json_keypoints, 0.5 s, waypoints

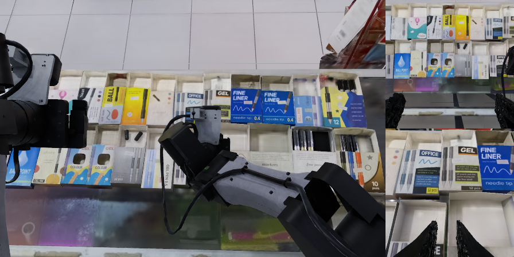R 379 43 66, 75 -1 -66, -2 -100 0, 22. L 271 273 327, 49 1 -87, -1 -100 -2, 94. Camera -16 19 846, 47 6 -88, 3 -100 -5
{"right": {"points": [288.5, 44.0, 145.0, 378.9, 63.8, 65.8, 378.2, 21.4, 65.6]}, "left": {"points": [212.3, 271.6, 431.1, 270.5, 216.1, 325.3, 272.2, 330.0, 327.9]}}

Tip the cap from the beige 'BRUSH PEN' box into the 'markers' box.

{"right": {"points": [295.2, 39.8, 120.7, 388.9, 59.0, 45.2, 388.5, 17.0, 45.8]}}
